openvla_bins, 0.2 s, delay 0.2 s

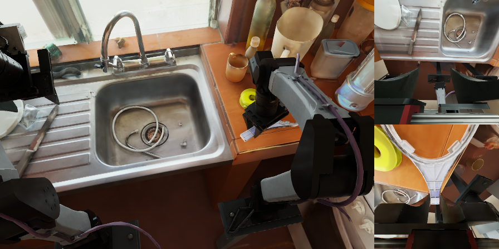R 204 17 745, 22 45 86, 53 69 -49, 28. L -341 -51 553, -10 12 99, 97 -20 12, 87. Camera 907, 0 -52 -85

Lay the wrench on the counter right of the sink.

131 132 134 126 128 135 48 128 128 128 128 128 128 255
